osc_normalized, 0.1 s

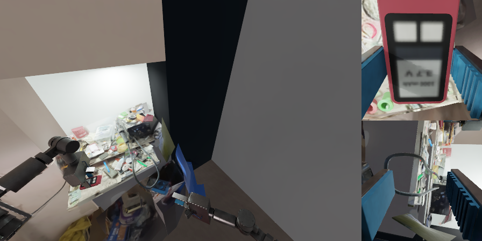R 325 22 91, 41 89 -21, 8 20 98, 44. L 413 509 89, 0 -1 -100, -94 -33 1, 51. Base. Camera 56 1 757, 81 0 -58, 0 -100 0

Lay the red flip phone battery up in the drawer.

[0.000, 0.000, 0.000, 0.000, 0.000, 0.000, -0.22, -0.021, 0.041, -0.095, 0.023, 0.008, 0.023, 0.72, 0.000, 0.000, 0.000]
